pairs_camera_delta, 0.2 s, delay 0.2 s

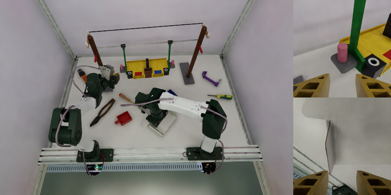R 61 130 879, 12 53 84, 62 -70 36, 30. L -186 -143 963, 48 -63 61, 87 42 -26, 29. Camera 950, -1 -50 -87

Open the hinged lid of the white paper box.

R: position x=-5 y=-1 z=-4 rotation rx=-0.3 ry=-2.2 rz=+1.4 grip=+1 | L: position x=+0 y=+0 z=+0 grip=+1
